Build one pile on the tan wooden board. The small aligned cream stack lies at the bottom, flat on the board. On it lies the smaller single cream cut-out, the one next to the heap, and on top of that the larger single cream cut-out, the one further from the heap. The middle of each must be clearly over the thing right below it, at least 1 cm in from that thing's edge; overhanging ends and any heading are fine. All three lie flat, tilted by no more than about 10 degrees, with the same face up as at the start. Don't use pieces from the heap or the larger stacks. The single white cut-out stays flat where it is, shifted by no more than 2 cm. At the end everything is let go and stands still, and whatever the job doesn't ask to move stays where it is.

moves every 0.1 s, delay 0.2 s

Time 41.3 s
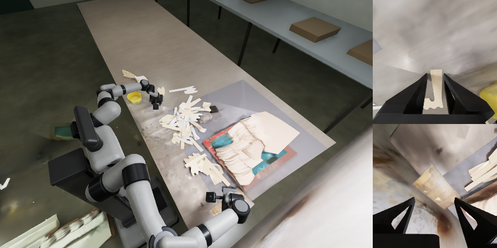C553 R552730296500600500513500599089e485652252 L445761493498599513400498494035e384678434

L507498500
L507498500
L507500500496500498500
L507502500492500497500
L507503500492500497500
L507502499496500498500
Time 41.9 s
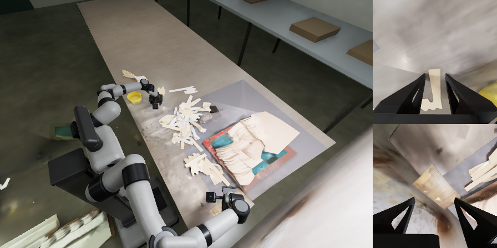C553 R552730296500600500513500599089e485652252 L444761493496599511400497494043e385678435

L507502499
L507502499
L507502499
L506502499
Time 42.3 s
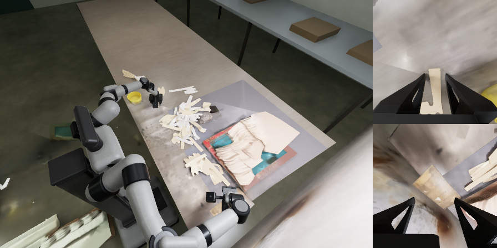C553 R552730296500600500513500599089e485652252 L444762493497600504400498494044e389680435

L506502499
L506502499
L506502499
L506502499
L506502499
L506502499
L506502499
L506502499
L506502499
L506503499
L506503499501500498495
L507503499500500498495
L506503499500500499490
L504503499500500499490
L503503499500500499492
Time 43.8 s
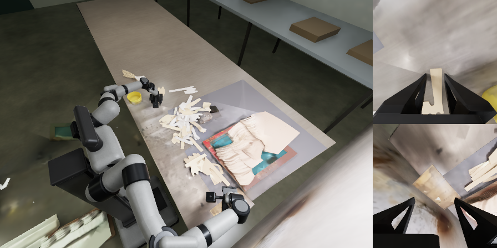C553 R552730296500600500513500599089e485652252 L444762493498600504400498494038e389680434

L502502499500500499495
L502503499500500500495
L502503499500500500495
L502503499500500500505
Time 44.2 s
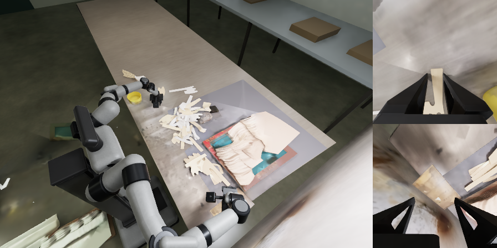C553 R552730296500600500513500599089e485652252 L445762493499600504400499494033e389680434

L502503499
L502503499
L502502499
L502503499
L502495499
L502488498500500499500
L502478495
L505468494
L508456496503500498500
L508450496504500498500
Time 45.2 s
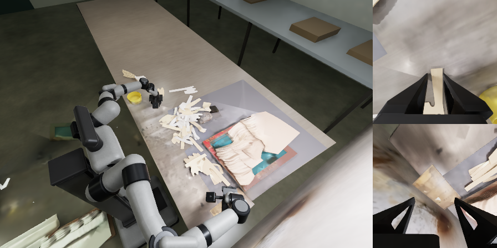C553 R552730296500600500513500599089e485652252 L444761490497600502400497494033e387679435

L507464500503500498500
L506479506503500498500
L507487507502500497500
L508489505502500497500
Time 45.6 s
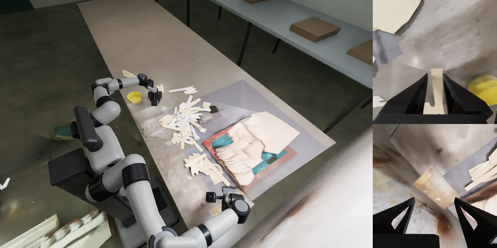C553 R552730296500600500513500599089e485652252 L444749486497600503400497494033e380668435

L508489505502500497500
L509489504502500497500
L507491504501500497500
L506493503
L504495502
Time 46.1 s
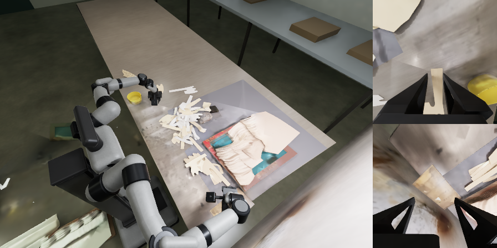C553 R552730296500600500513500599089e485652252 L444748487497600503400497493033e380668435

L502498500
hold
hold
L504499489500503500500
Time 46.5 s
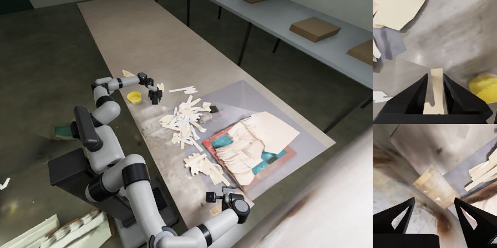C553 R552730296500600500513500599089e485652252 L446747488499600504400499493033e380667436

L507499478500505500500
L510499468500506500500
L508500467500506501500
L506500469500506501500
L507500469500505501500
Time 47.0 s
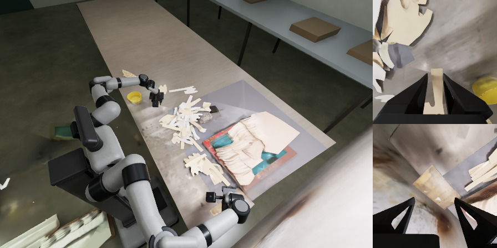C553 R552730296500600500513500599089e485652252 L449745480500600504400500500033e379664435

L508500468501505501500
L510500465500507500500
L505500479500504500500
L504499482501504501500
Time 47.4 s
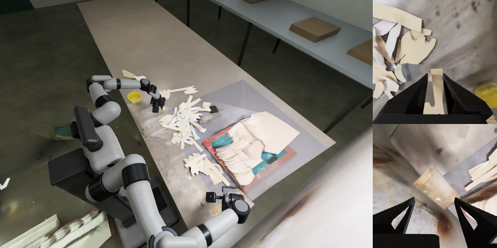C553 R552730296500600500513500599089e485652252 L454745465500600503400500510033e377660435

L507498476502505501500
L511498464501507500500
L506499479501504501500
L504500481501504501500
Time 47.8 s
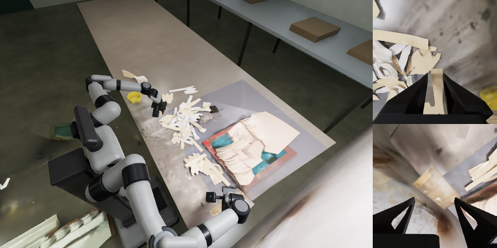C553 R552730296500600500513500599089e485652252 L456745456501600503401500516033e376659434

L507499475501505501500
L511499463500508500500
L507499479501505500500
L507500479501504501500
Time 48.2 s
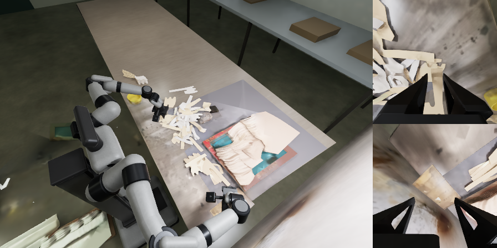C553 R552730296500600500513500599089e485652252 L459744444501600503403500525033e376659434

L509500474501505501500
L513499461500508500500
L508499476500505500500
L508499478501505500500
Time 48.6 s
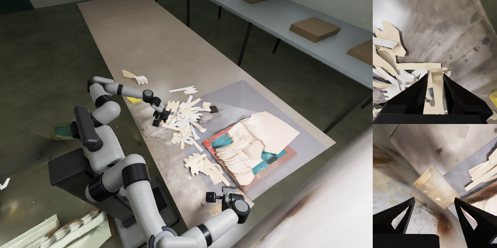C553 R552730296500600500513500599089e485652252 L462744436501600504405499531033e377662435

L509500473501506500500
L513500461500508500500
L509500476500505500500e510504500
L508500478500504500500e511502500
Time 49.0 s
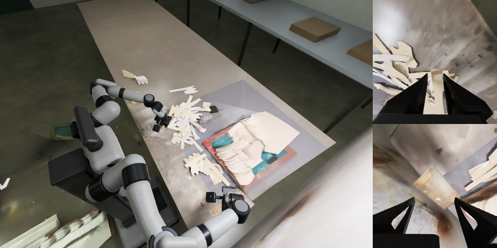C553 R552730296500600500513500599089e485652252 L466744423501600504408499540033e379667435

L513496477502504499500
L516496469501505499500
L509499473499504499500
L508500476500504499500e513501499
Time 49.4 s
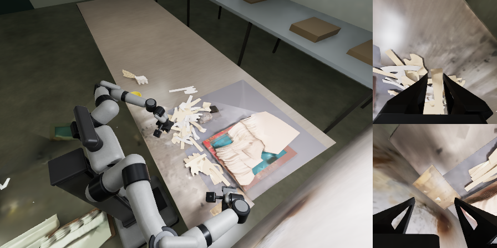C553 R552730296500600500513500599089e485652252 L470744413501600504411499547033e384670435

L509501473501504500500e518500499
L515498465500506499500
L515495483502503498500
L509499480501503500500
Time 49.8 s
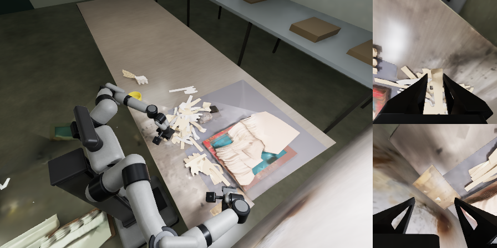C553 R552730296500600500513500599089e485652252 L472744400501600502415500553033e389673434

L509501473501505501500e523499498
L513500463500507500500e530498496
L513496481501504498500
L515496482501503497500
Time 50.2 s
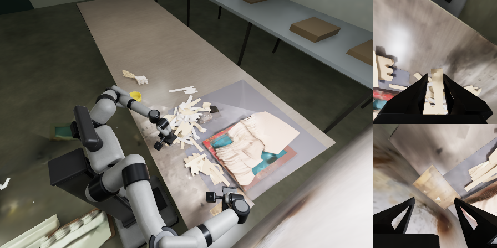C553 R552730296500600500513500599089e485652252 L475745389500600503419498559033e396676433

L511502474501504499500
L512502463500507500500e533500492
L508500476500504500500e525488496
L512497482501503499500
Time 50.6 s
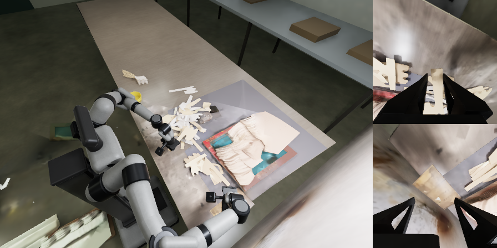C553 R552730296500600500513500599089e485652252 L479744379502600503424500565033e404678431

L515498476502504499500
L512502463500507500500
L508500474500505500500e524493492
L508501478501504500500e525489491
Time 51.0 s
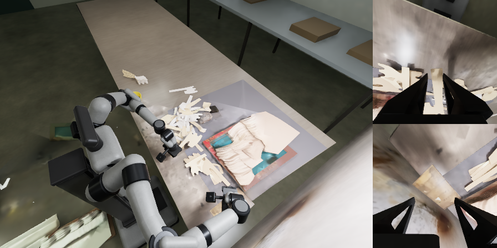C553 R552730296500600500513500599089e485652252 L483744369503600503428500570033e414677428

L512500475501505499500
L516499464500507499500
L508500476500505500500e523495488
L507504478501505500500e523492487
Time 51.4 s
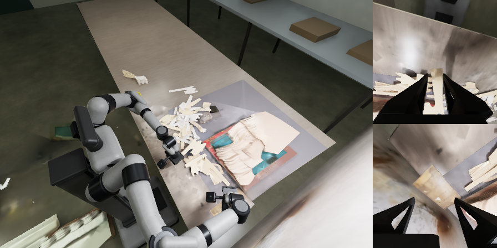C553 R552730296500600500513500599089e485652252 L487745358503600502434500575033e424676424

L510505478501504499500
L511505473500505499500
L506509479500504499500
L503515490e512497490
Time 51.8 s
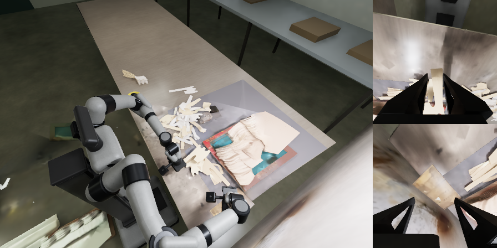C553 R552730296500600500513500599089e485652252 L490746349503600503439500579033e432676419

L501516494e510494492
L503511496
L505505495
L503506497
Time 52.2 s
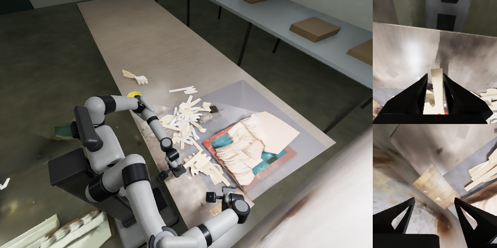C553 R552730296500600500513500599089e485652252 L490752345503600503442499581033e436676415

L501508499
L501508500e504497497
L500507499e504496497
L502505500
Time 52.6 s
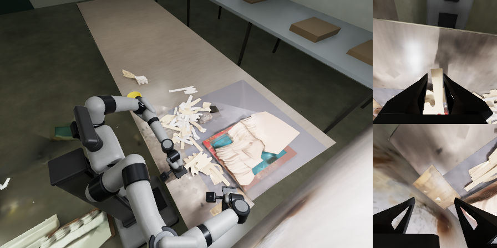C553 R552730296500600500513500599089e485652252 L491753344504600503442500581033e438677414

L502504499
L502503500
L501502500
hold
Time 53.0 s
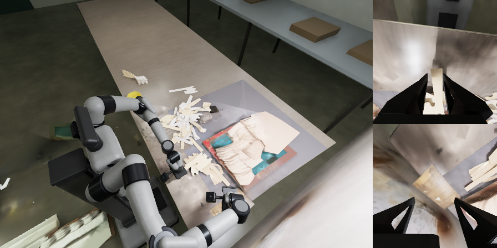C553 R552730296500600500513500599089e485652252 L492755344504600503442500581033e438676413

hold
hold
hold
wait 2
L500500500500501500518
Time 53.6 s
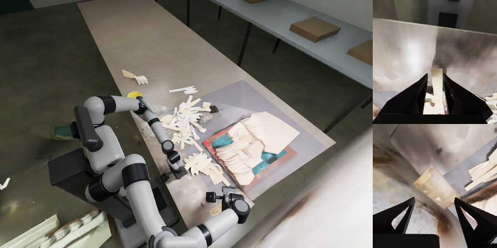C553 R552730296500600500513500599089e485652252 L492755344504600503441500581033e439676413

L500500500500501500518
L500500500500500500513
hold
hold
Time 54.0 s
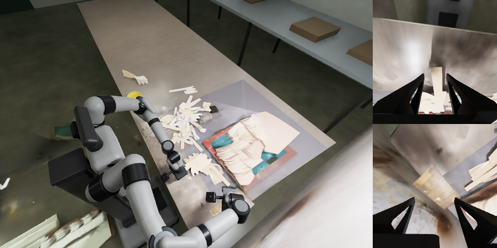C553 R552730296500600500513500599089e485652252 L492756344504600503441500581048e439676413

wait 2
R499501505500502499500 L500494499
R499503510500503498500 L499488500
R497505513499503498500 L499484501
R497505511499503498500 L500483501
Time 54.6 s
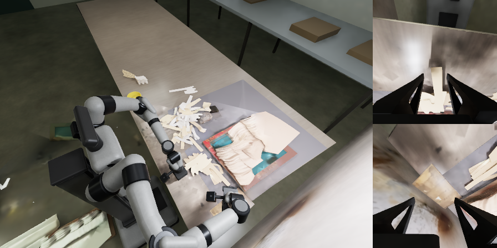C553 R552730297501600500515500599089e485652252 L492755343504600503442500581050e439676413

R498504511499503498500 L497488509501499501505
R498504511499504498500 L493491513500500501505
R498505512498504498500 L493492516e492483510
R497506513498503498500 L493493516e492483509
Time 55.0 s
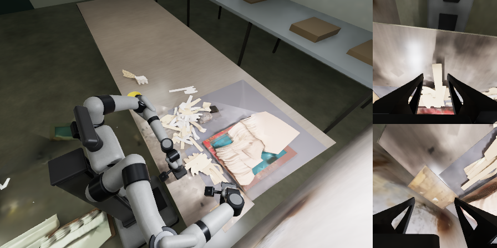C553 R551732302503600499520500598089e485652252 L491750343504600502442501582053e438673414

R498506514498503497500 L493492513
R497506514499503498500 L491493512
R497506513498503498500 L491495513500500501507
R497506512498504498500 L491496514500500501507
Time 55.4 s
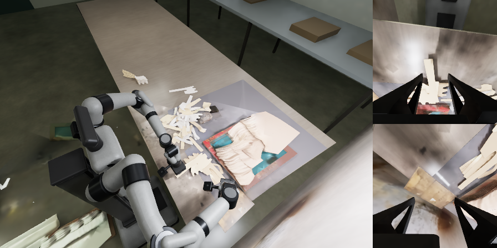C553 R551733307507600497525501597089e486654253 L489747349504600503442500581054e435669418

R496506513499503498500 L491496515
R496506512499503499500 L490496514
R496507512498503499500 L490497514
R495507513498504499500 L490497514
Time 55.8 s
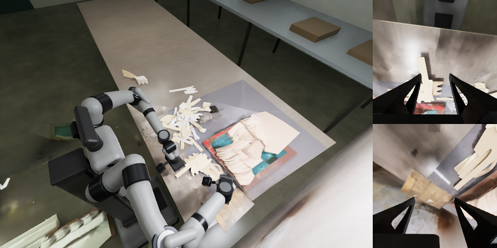C553 R551735312510599496530501595089e487656254 L486746354504600503442500581061e431666421

R495507514499503498500 L491496514
R496506509499502499500 L492497510
R496506509498502499500 L492497510500500501506
R496507510498504499500 L491497511499500501506
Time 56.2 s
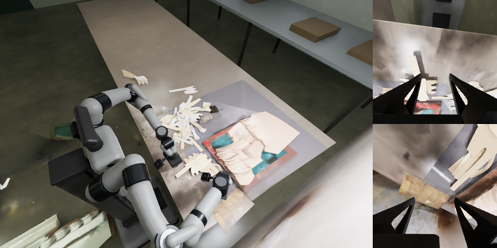C553 R551736317513599494535501594089e488658255 L483745359504600503441500581061e426663424

R495507515499503499500 L491496514
R495508514499503499500 L491496514
R494508513498503499500 L490495513
R493509513498503499500 L490496513
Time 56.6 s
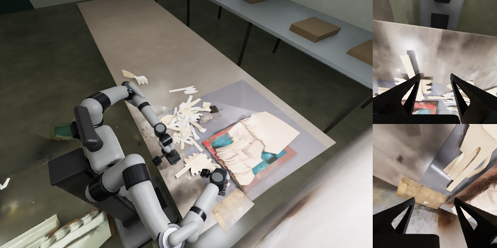C553 R551737321515599493539501592089e489661256 L481745363503600502441500581066e423661426

R494509513499503499500 L490496514
R495508509 L493497510
R495507509499503500500 L492497509500500501507
R495507510498504499500 L491496510499501501507
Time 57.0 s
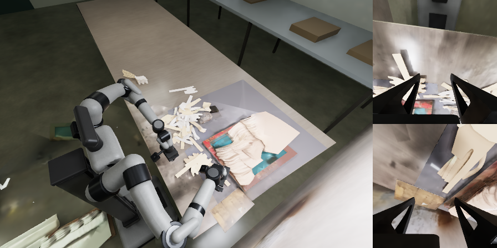C553 R550739326518598490543501590089e490665258 L478743368503600502441500581066e418658428

R493508514499503499500 L490496513499501501505
R493509514499503499500 L491496514
R494509512498504499500 L491495513
R494509513499503499500e505505511 L491495513
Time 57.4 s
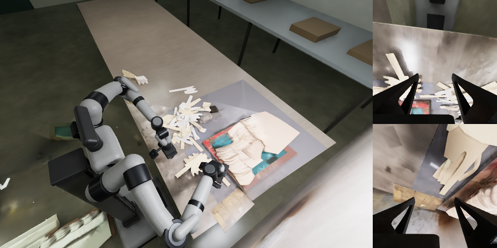C553 R550741330520597489547500588089e491669261 L475743372502600502442500581073e414655429

R494508514499503499500e505503512 L491496513
R499502511500503498500 L492496509
R505497509500503497500 L492496509500500501506
R501502507499503499500 L492496510500500501506
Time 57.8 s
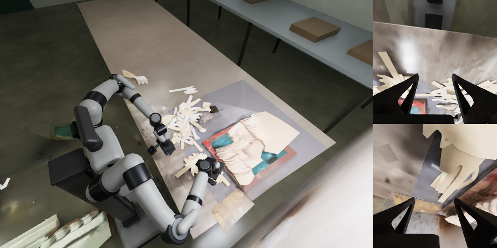C553 R546745336520597486551502586089e493673265 L472742378502600502442500581073e409652430

R498505508499503499500 L491496513
R497505509499503499500e504499510 L491495513
R497504508498503499500e505497511 L490495512
R501501510499502498500 L491496513
